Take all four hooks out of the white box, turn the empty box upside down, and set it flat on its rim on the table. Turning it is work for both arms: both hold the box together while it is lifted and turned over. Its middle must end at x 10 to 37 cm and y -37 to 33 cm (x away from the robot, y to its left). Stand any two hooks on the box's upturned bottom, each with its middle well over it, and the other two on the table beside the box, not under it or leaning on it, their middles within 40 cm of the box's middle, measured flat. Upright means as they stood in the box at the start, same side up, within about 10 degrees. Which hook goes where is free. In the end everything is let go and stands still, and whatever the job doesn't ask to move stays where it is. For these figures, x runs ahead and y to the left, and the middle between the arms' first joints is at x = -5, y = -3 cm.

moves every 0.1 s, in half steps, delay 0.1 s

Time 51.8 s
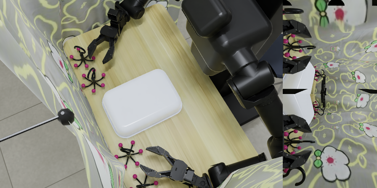C568 R445795410464499407407500536064e527762519 L498795301407499536536500593065e626766304

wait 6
R491506482500500500491 L480504510500500500492
R485512465500500500491 L457508519500500500492
R475510449499500502482 L440506526500500500484
R472506441499500502486 L432504525500500500487
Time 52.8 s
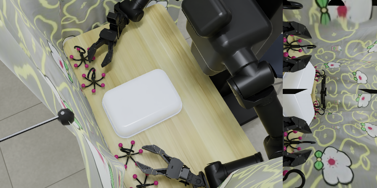C568 R443797405464500407407500536057e526765516 L493797304407500536536500593058e623769304

R472500441500500500486 L435500524500500500486
R476496447500500500491 L442496520500500500491
R481496462499500502494 L457496515499500502494
R486498472 L469496510
